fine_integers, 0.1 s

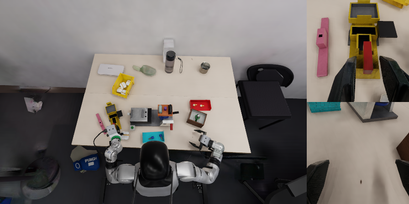R 204 -254 38, 50 78 -37, 87 -47 17, 82. L 280 260 81, 83 25 -50, 29 -96 1, 28. Camera 2 0 1058, 41 0 -91, -4 -100 -2
20435,-25403,3824,-18938,-12810,-14222,8180,27972,25980,8102,-25799,-3981,-14889,2829

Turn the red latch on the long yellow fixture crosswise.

20436,-25403,3828,-18938,-12810,-14224,8180,28366,26270,7798,-25777,-3966,-14873,2770
